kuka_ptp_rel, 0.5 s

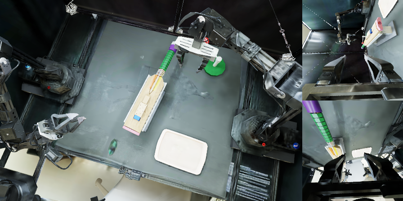R joints -31 14 -12 16 99 72, 142 -102 228, -32 -4 -95, -17 -98 10, 58. L joints -79 7 39 71 108 -49, -157 240 248, 60 -80 1, 0 -1 -100, 62. Camera -204 -40 936, 24 7 -97, 26 -97 0

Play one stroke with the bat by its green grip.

R: PTP_REL {A1 -0.30, A2 -3.42, A3 3.53, A4 -0.01, A5 -0.29, A6 0.91}
R: GRIP(59.2)
L: GRIP(62.2)
